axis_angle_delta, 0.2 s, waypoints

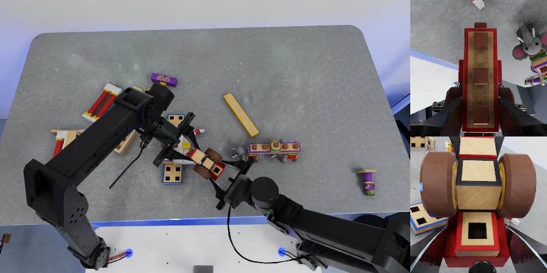R 226 -39 115, 62 73 -29, 78 -58 22, 52. L 260 22 158, -30 -66 -69, 79 -58 20, 31. Camera 5 -8 847, 41 0 -91, -1 -100 0

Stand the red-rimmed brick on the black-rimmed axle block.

right position: 0.1 0.2 0.5; rotation: 0.76 -0.59 0.26 1.1; gripper: 1.0
left position: -0.6 -0.6 0.3; rotation: -0.70 0.58 -0.42 2.0; gripper: 0.0
